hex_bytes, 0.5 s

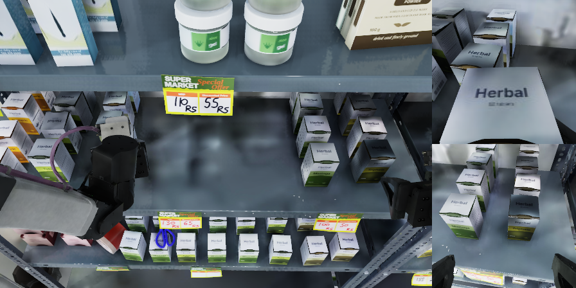R 345 493 321, -11 48 87, 99 0 13, 78. L -205 558 454, -18 36 92, 98 2 19, 54. Camera 672, 0 77 63, 100 0 0

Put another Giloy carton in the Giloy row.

80080080080080080020071256E8636F67BD87D82F
